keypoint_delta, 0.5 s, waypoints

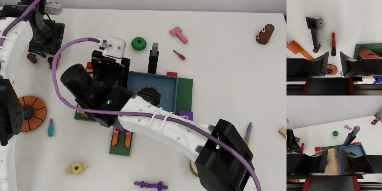R -41 694 436, 25 26 93, 97 0 -26, 43. L -259 797 536, 5 93 38, 99 0 -13, 43. Camera 863, 4 90 44, 100 -4 0

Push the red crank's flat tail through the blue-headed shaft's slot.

R500500500496500501504500499 L500548519497500502506500501
